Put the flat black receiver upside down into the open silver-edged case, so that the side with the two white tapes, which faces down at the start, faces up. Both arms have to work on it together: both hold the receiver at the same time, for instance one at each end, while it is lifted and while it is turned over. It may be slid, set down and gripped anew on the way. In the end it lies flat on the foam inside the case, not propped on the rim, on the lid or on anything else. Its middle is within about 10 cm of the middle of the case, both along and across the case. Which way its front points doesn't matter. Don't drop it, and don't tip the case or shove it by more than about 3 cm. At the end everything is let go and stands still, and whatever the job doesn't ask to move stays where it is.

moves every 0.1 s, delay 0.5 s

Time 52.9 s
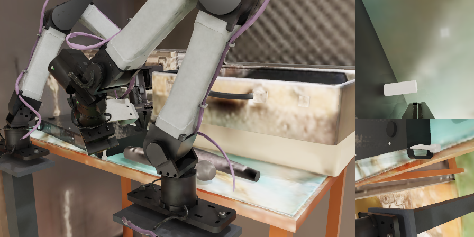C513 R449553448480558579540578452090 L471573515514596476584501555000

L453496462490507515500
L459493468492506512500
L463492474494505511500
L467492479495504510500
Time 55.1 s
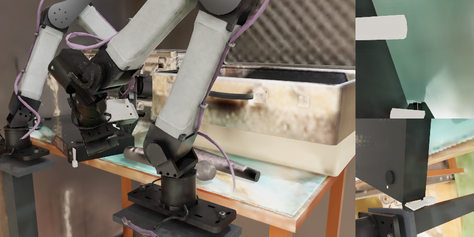C513 R449553448480558579540578452090 L460576503501594465588515544000

L491496497
L490496497
L490496497
L490495497
L490496497
R491509508504501503500 L502495508506501497500
R482517515508503506500 L513495519511501492500
R483516514508503506500 L513495519510501492500
R478513518510503509500 L512493519512501490500
R473504523514504513500 L511491519513501489500
R469506527516505514500 L504480517513501489500
R471509527515505513500 L494471514511501491500
R471500528515504514500 L486462513509501494500
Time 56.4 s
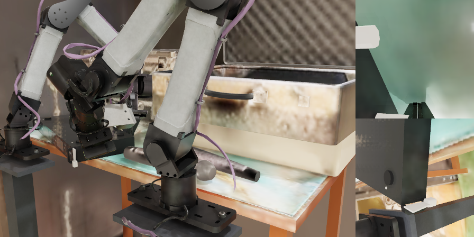C513 R447558450481557580540579453090 L462577505504595469589511545000

R469494529515503515500 L480458514508501496500
R475487524512503513500 L479470510505500500500
R479490525511503511500 L475471511504501503500
R484495528509503508500 L474469513504501506500
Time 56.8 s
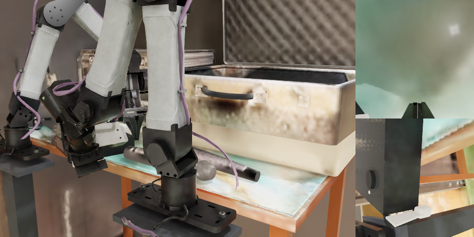C513 R441567454481551584536583458090 L467574509514597479589497544000

R488503535508503506500 L469463519504500509500
R491505537506502505500 L466458521505500511500
R493501529505501505500 L469468514504500510500
R492498521504499504500 L464471512503501513514
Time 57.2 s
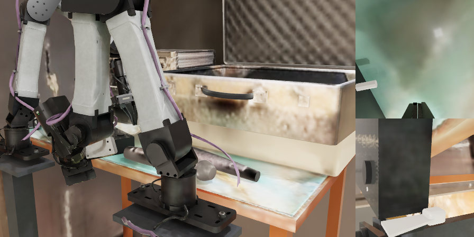C513 R433570460478539589526591467090 L465563513521597486589487544000

R492499516503498503500 L460472513503500516512
R494501512502498502500 L465474513503500515509
R496502509501498501493 L462476516503500517517
R497502505501498501493 L458480516501500521517
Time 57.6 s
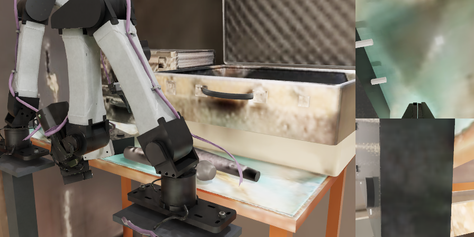C513 R431572470481534592521593470090 L461552521517598491588489545000

R496501504501498501486 L462487512500500519509
R497502504500498501486 L461488513500500519517
R498503504500499500486 L458489512500500520517
R498503504500499500486 L457491516501500520526
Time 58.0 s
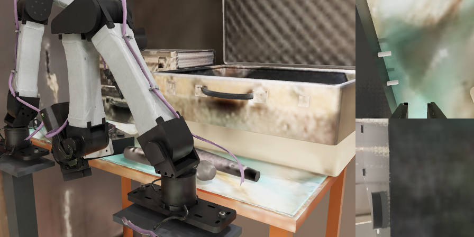C513 R430572473480531593520594472088 L456544526510599495589493546016

R498502504500499500486 L457494517502500520518
R498501504501498499486 L457497514502501519527
R498501504502498498486 L459498513501501518518
R498500504504495491493 L460498513502501517518
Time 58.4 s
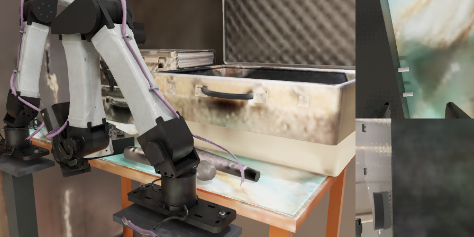C513 R429571473479531593519594473070 L449539531497600497588504547040

R497500504506492485493 L461498513502501517510
R497499504508489480493 L462498513502501517505
R496498503509485475490 L462499512501501517500
R493495501510481471490 L463500512501501516500
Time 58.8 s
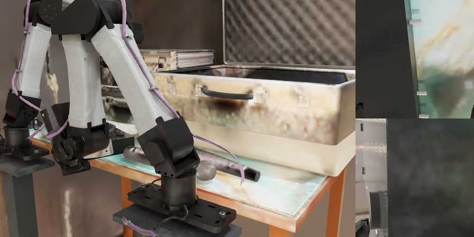C513 R429572473479531593520594472061 L441538537484599500586514549075

R491493499512479467490 L463501511501501516500
R487493496512476465490 L463502509501501516500
R484494493512475465490 L465504507501501515500
R482496491510475467490 L469505504500501513500
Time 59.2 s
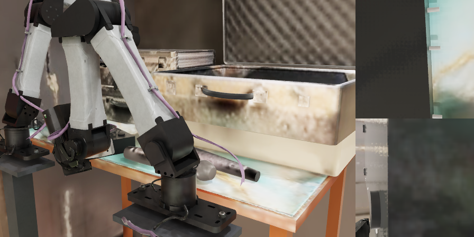C513 R430572474479530593521594475061 L433538542473596503583521551088

R480497490509475468490 L473506504500501512500
R478499489507474470490 L476505504500501510500
R476500488506474470490 L478505504500501510500
R475502486505474471490 L479505503500500509500
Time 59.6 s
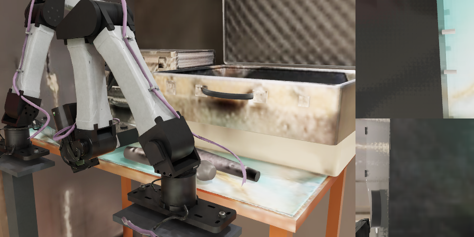C513 R433570477478526594531593481061 L426539546465593506581527552088

R473503485504472470490 L482503501500501508500
R472505484504470469490 L484502500499501507500
R471506483503469469490 L486501499499501507500
R469508481503470469490 L486500499499501506500
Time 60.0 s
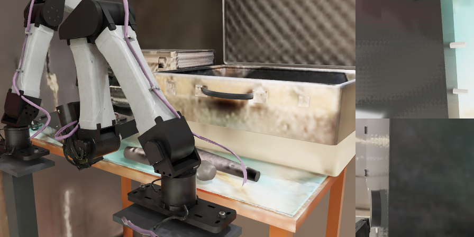C513 R434568478477524594540591487061 L422540547459591506579532553088

R468511480504472469490 L486500499499501506500
R468512480504474470490 L486501498498501506500
R469513480506478470490 L486501498498501506500
R469513480507480469490 L486501498498501506500
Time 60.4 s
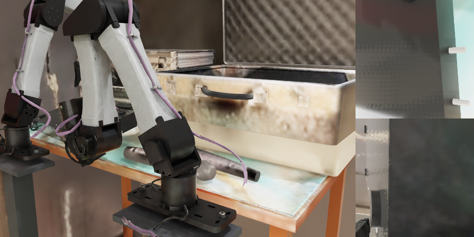C513 R434565478476523594547588491061 L420541548457590507578533554088

R472512482507481471490 L486500498498501506500
R475512485505482474490 L486500498498501506500
R479511488504483476490 L488500498498500505500
R481511490504484478490 L490500497498501505500
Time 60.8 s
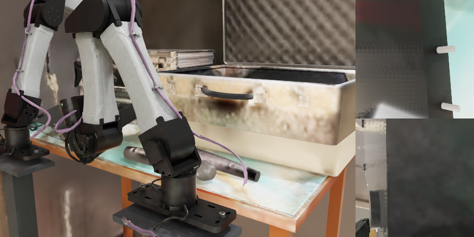C513 R433564478473523594553585494061 L420541549457590508578533554088

R481511490504485479490 L491500497498501505500
R481511490503485479490 L491500497498500505500
R481510490503485479490 L491500497498500505500
R481510490503485479490 L491500497498500504500
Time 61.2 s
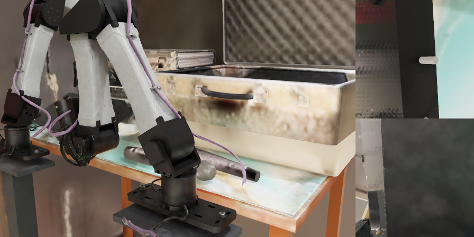C513 R430565475472523593559581498060 L419541549456589507577534554088

R481510490503485479490 L491499497498501504500
R481510490503485479490 L491499497499501504500
R481510490503485479490 L491499497499501504500
R481510490503485479490 L491499497499500504500
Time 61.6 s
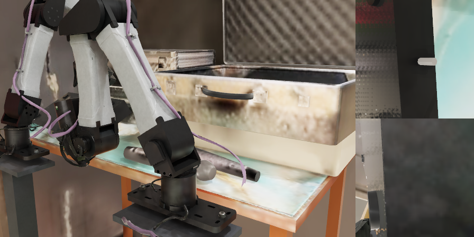C513 R430565475472522593559581499060 L419541549455589507577534553088

R482510491503485480490 L491498497499500504500
R484510493503486481490 L492498498499500504500
R488508495502488484490 L492498498499501504500
R491505497503491486490 L492498498499501504500
R493505497502491487490 L492498498499501504500
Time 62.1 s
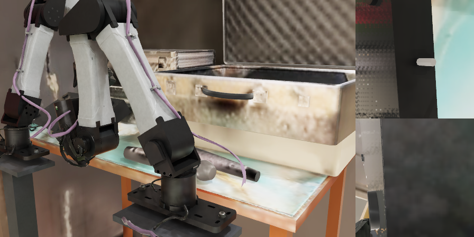C513 R430565475471522593560580499060 L419541549455589507577535553088

R493505497502492488490 L492498497499501504500
R493505497502492488490 L492498497499500504500
R493505497502492488490 L492499497499500503500
R493505497502492488490 L493499497498500503500
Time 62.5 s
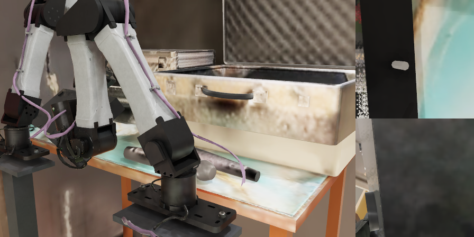C513 R427566474468524592565576503060 L419542549455589507577535553088

R493505497502492488490 L493499497498500503500
R493505497502492488490 L493499497499500503500
R494506497501493489490 L493499497499500503500
R496505497501494491490 L493499497498500503500
